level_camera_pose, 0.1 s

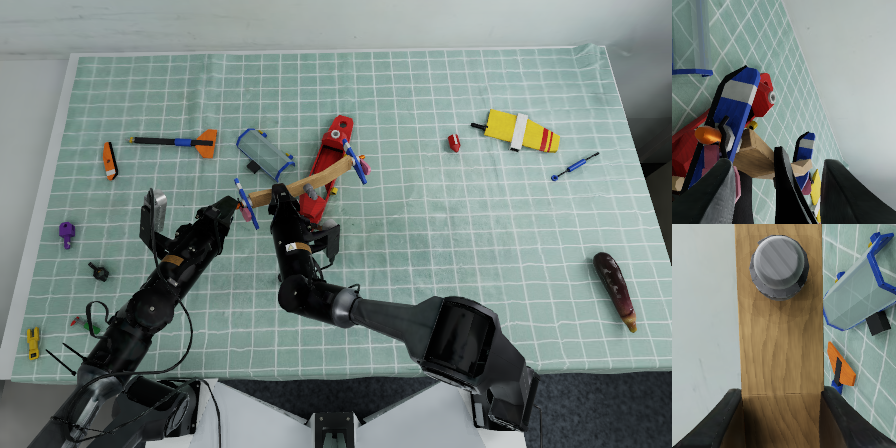R -101 765 348, -24 30 92, -2 95 -32, 30. L -180 697 289, 35 40 84, 36 -89 28, 35. Camera 928, 0 93 36, 100 0 0
R475691337476530592498595468030 L455674322535540584536411528035

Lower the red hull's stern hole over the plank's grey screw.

R475691337476530592498595468017 L450678327533554578555422530035
